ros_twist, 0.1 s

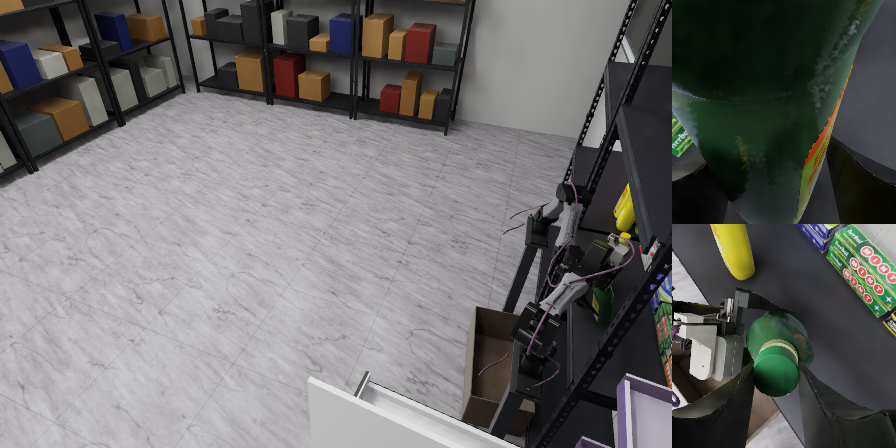R 151 -153 257, 55 73 -41, 81 -59 3, 31. L 215 -92 85, 74 -67 -9, -62 -63 -46, 64. Camera -277 -1420 1267, -31 73 -61, 92 39 0

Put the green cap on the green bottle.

right_twist: {linear: {x: 0.003, y: 0.003, z: 0.004}, angular: {x: 0.28, y: 0.24, z: -0.61}}
right_gripper: {position: 0.000}
left_twist: {linear: {x: 0.000, y: 0.000, z: 0.000}, angular: {x: 0.00, y: 0.00, z: 0.00}}
left_gripper: {position: 0.025}
